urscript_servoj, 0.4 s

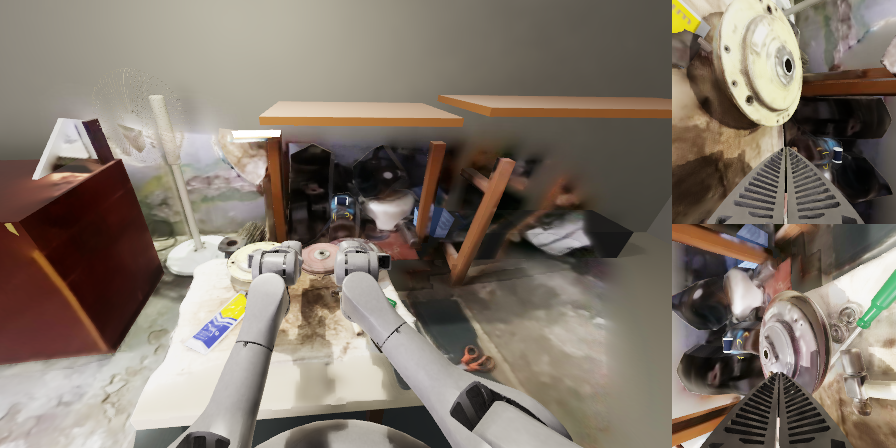R joints -24 2 -38 -80 95 39 -48, 742 -29 139, 84 -1 -54, -54 0 -84, 0. L joints 36 -8 8 -92 -81 -9 50, 742 149 138, 84 2 -54, 54 0 84, 0. Base. Camera 37 26 665, 87 -1 -50, 0 -100 1
servoj([-0.4137, 0.0286, -0.6680, -1.3948, 1.6609, 0.6733, -0.8321]) # right
rq_move(255) # right
servoj([0.6269, -0.1389, 0.1465, -1.6042, -1.4101, -0.1574, 0.8697]) # left
rq_move(255) # left
set_base([0.000, 0.000, 0.0000])

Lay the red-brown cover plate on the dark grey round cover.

servoj([-0.3518, 0.0011, -0.6014, -1.3050, 1.7323, 0.6082, -0.7827]) # right
servoj([0.4953, -0.1715, 0.1947, -1.3928, -1.4252, -0.2209, 0.7986]) # left
